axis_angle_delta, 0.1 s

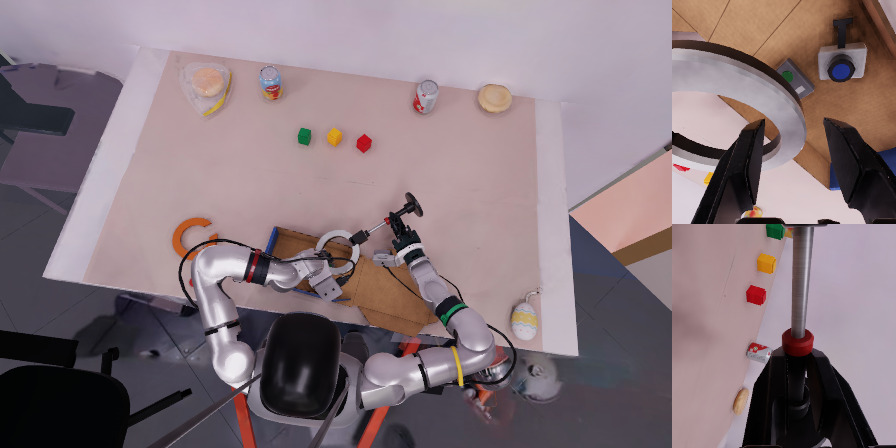R 387 -156 139, 88 45 -17, 3 29 96, 13. L 266 10 86, 29 -13 -95, -57 78 -28, 43. Camera 2 -39 1057, 36 2 -93, 10 -99 2

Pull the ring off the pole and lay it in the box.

right position: 0.0 0.0 0.0; rotation: 0.48 0.32 -0.82 0.2; gripper: 0.0
left position: 0.0 -0.1 0.0; rotation: -0.39 -0.63 -0.67 0.7; gripper: 0.0
